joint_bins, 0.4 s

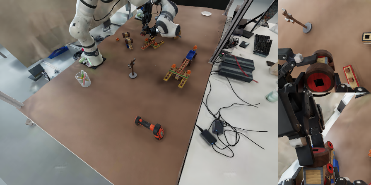R joints 30 36 -6 -92 45 71 -102, 339 -148 212, -89 29 -36, 46 59 -66, 54. L joints -34 20 -30 -122 1 179 69, 326 -123 236, 18 -63 -76, -74 42 -52, 52. Camera 821 -1087 765, -29 48 -83, 87 49 -2

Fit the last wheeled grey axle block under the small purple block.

127 128 129 128 128 129 128 157 128 127 128 127 128 128 128 32
